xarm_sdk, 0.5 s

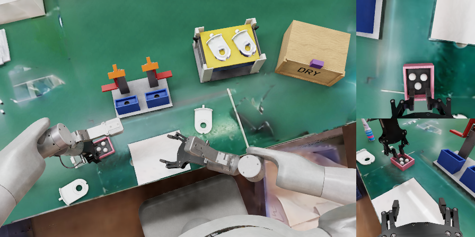R 309 19 84, 54 75 -40, 81 -58 0, 70. L 391 237 41, 2 -18 -98, -99 -11 0, 20. Camera 173 37 1036, 22 -8 -97, -33 -94 0
right.set_servo_cartesian([309.4, 19.4, 83.6, -179.9, -66.7, 54.1])
right.set_gripper_position(840)
left.set_servo_cartesian([391.4, 237.3, 41.4, 179.7, -10.3, -83.4])
left.set_gripper_position(246)

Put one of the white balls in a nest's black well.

right.set_servo_cartesian([309.5, 19.5, 83.7, -179.7, -66.6, 53.9])
right.set_gripper_position(850)
left.set_servo_cartesian([393.3, 236.6, 32.1, 179.8, -10.4, -83.3])
left.set_gripper_position(250)
